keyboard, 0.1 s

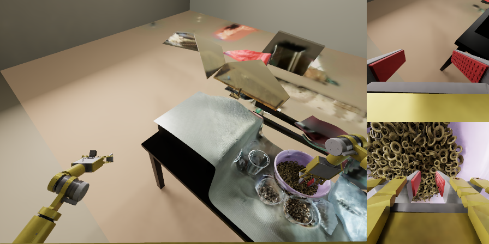R 618 856 378, 0 100 1, 92 1 -40, 31. L -425 801 501, -1 68 73, 100 2 0, 83. Base. Camera 927, 0 73 68, 100 0 0

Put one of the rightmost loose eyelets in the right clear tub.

R> f1 z3
